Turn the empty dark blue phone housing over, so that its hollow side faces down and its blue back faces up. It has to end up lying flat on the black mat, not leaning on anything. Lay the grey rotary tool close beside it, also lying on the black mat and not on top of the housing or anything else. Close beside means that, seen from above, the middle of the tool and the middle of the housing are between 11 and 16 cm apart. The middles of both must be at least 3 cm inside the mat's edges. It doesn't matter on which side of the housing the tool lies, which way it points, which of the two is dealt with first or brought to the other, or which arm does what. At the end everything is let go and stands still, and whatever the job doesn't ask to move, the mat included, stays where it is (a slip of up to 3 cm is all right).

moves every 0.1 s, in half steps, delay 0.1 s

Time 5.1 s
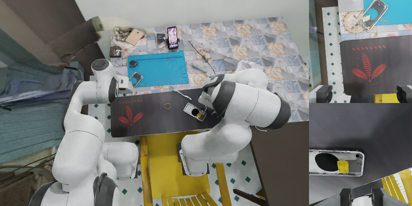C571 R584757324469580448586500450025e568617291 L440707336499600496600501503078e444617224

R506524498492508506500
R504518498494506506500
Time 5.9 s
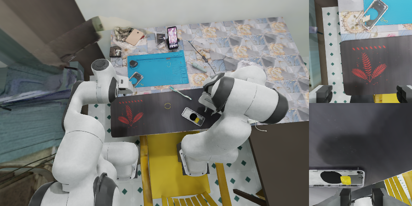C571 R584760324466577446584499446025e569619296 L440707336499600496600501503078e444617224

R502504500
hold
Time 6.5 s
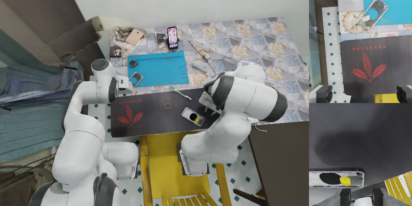C571 R585761323465576445584500446025e569620298 L440707336499600496600501503078e444617224

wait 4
R489508479498500502500
R480518461496500504500
R474534449494500506500
R475542445494500504500
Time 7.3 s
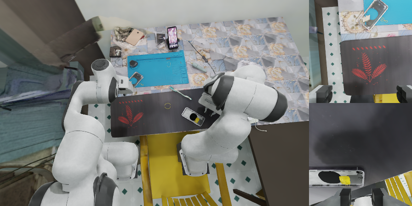C571 R583762321464575445584500446025e569620298 L440707336499600496600501503078e444617224

R480544455496500502500
R486546467
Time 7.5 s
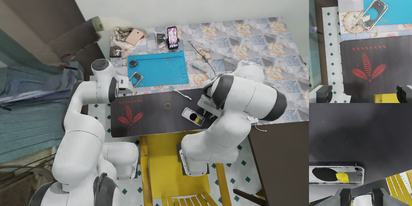C571 R582764318462573443584501446025e570621299 L440707336499600496600501503078e444617224

R489544477498498500500
R491542484
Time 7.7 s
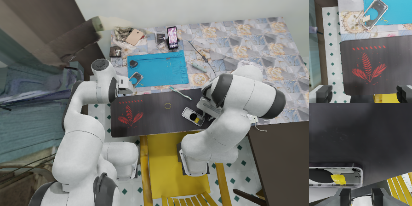C571 R581767315462572442584501445025e570622301 L440707336499600496600501503078e444617224

R493538486
R492536490
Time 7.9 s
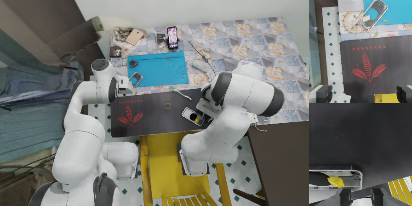C571 R580768314462571441584500446025e570623303 L440707336499600496600501503078e444617224

R494532492
R494530494
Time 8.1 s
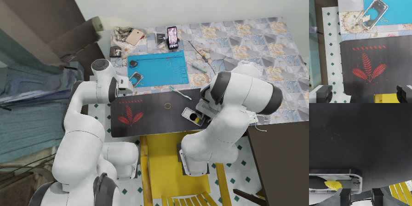C571 R580770313462571441584500446025e570624305 L440707336499600496600501503078e444617224

R496530494
R496528496
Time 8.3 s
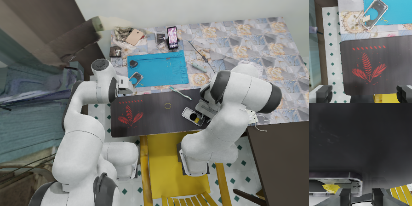C571 R580771313462571441584500446025e571625306 L440707336499600496600501503078e444617224

R498524496
R498518498
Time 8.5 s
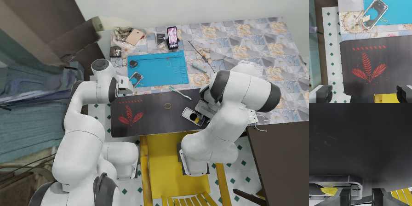C571 R579772313462571441584500446025e571625307 L440707336499600496600501503078e444617224

R498514500
R500514500
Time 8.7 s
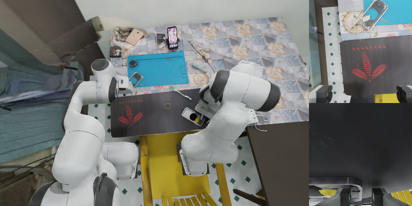C571 R579773312462571441584500446025e571626307 L440707336499600496600501503078e444617224

R500514500
R500514500
R500512500
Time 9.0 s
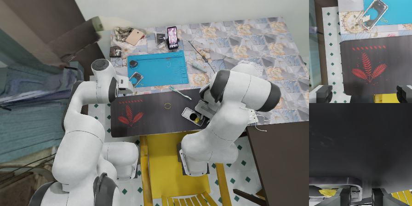C571 R579773312461571441584501446025e571626307 L440707336499600496600501503078e444617224

R500512500
R500512500
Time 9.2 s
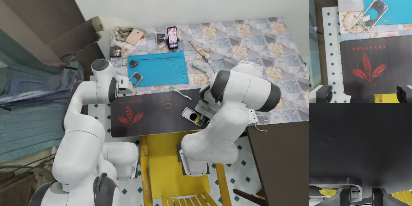C571 R579773312461571441584501446025e571626307 L440707336499600496600501503078e444617224

R500512500
R500512500
R500512500
R500512500
R500508500
R500504500
R500504500502500498475
R500504500502500498475
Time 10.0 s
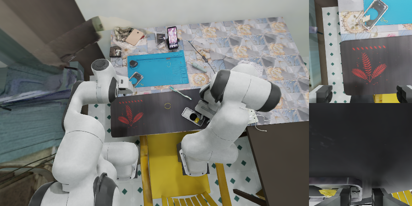C571 R579773313461571441584501446011e571626307 L440707336499600496600501503078e444617224

R502504498500500498488
R502504496
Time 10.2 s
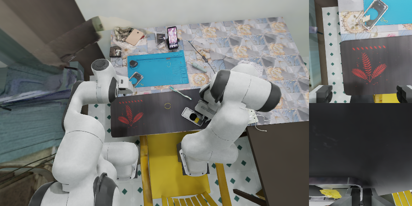C571 R579773313461571441584501446003e571625307 L440707336499600496600501503078e444617224

R502504496
R502504496
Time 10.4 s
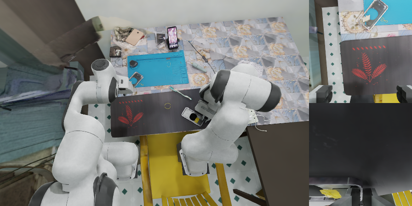C571 R579773313461571441584501446003e571625307 L440707336499600496600501503078e444617224

R502488496
R502472496
R498460510504488496497
R491450524508474494497
R482440539512460491497
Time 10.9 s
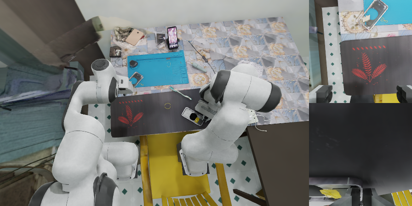C571 R580772314463572441586501448003e570624305 L440707336499600496600501503078e444617224

R470436551514452491497
R463436556517448489497
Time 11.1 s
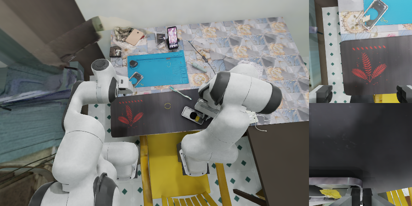C571 R579769318471575441591502458003e568622303 L440707336499600496600501503078e444617224

R461440558519448489497
R463446558521448489497
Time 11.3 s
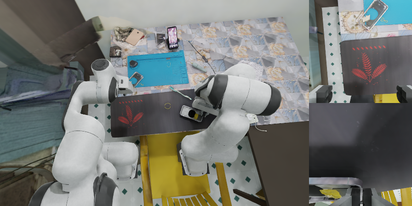C571 R576765323480578441596503471003e565620300 L440707336499600496600501503078e444617224

R467452558523450489497
R469458559524450491497
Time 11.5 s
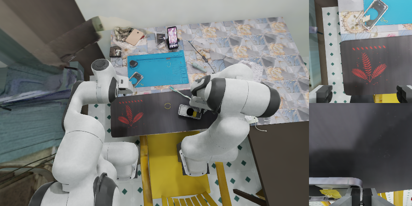C571 R574764327486581443598503480003e563619298 L440707336499600496600501503078e444617224

R471462559526452491497
R471466559530452495497
